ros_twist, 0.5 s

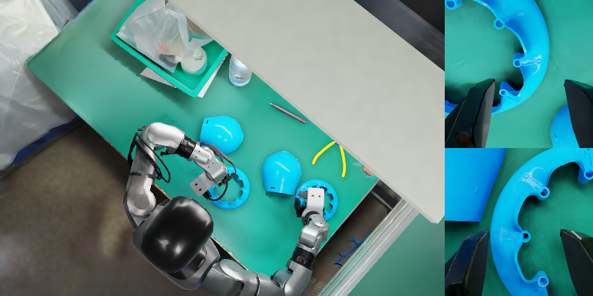R 315 -235 28, 39 30 -87, 53 -85 -5, 48. L 206 44 53, 4 0 -100, 24 97 1, 47. Camera 153 -15 1171, 11 9 -99, 62 -79 0

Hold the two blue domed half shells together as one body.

right_twist: {linear: {x: -0.002, y: -0.001, z: 0.004}, angular: {x: 0.00, y: 0.00, z: 0.00}}
right_gripper: {position: 0.048}
left_twist: {linear: {x: 0.001, y: 0.002, z: 0.014}, angular: {x: 0.00, y: 0.00, z: 0.00}}
left_gripper: {position: 0.048}
